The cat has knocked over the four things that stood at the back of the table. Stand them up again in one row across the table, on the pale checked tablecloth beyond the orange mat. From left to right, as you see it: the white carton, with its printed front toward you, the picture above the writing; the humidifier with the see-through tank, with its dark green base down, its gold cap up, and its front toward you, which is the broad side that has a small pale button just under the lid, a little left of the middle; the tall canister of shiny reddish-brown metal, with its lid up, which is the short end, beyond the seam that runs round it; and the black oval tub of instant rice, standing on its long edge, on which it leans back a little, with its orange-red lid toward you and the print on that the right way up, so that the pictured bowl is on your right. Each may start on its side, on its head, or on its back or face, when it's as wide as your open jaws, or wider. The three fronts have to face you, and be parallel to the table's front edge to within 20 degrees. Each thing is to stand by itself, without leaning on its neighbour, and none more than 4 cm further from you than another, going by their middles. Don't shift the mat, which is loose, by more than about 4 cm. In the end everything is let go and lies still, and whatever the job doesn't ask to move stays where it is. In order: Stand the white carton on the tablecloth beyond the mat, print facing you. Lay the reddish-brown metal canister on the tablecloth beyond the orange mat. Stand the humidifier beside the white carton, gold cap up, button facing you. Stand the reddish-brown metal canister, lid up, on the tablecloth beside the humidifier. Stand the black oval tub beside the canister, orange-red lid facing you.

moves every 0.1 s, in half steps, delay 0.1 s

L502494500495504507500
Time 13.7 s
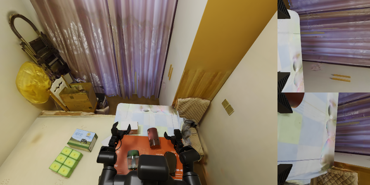C546 R580775382494558581600501508108e591768261 L466744390522526594597498478108e446773264

L504486501490508513500
L509474507486512520500
L511476509487518524500
L509474507492510515500
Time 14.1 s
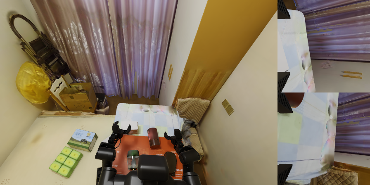C546 R580775382494558581600501508108e591768261 L469743390526538589595506470108e439770278

L497490508484504518500e364412586
L499492506475508525500e346374606
L499486506470514534500e346342626
L497482504465518539500e349310630
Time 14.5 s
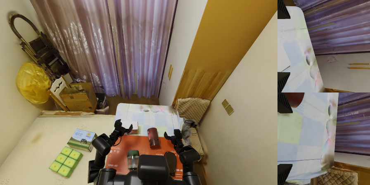C546 R580775382494558581600501508108e591768261 L473743391529545584592512462108e423760290

L489482505463518543500e365286626
L479486511461516545500e396280616
L474494515463512545500e440300602
L478496521471510540500e488344582
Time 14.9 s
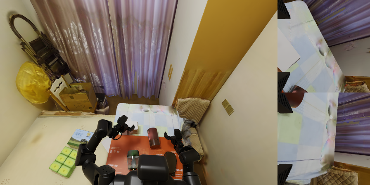C546 R580775382494558581600501508108e591768261 L477741391528567569581522446108e406733309

L500500516478514533500
L512502513479514529500
L515504510479516527500
L511504511479516529500e534364534
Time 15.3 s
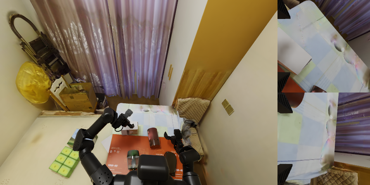C546 R580775382494558581600501508108e591768261 L478743393517583553569528433108e408706323

L508504513480514531500
L506504513482514531500
L505508511479514529500
L507508509479516529500
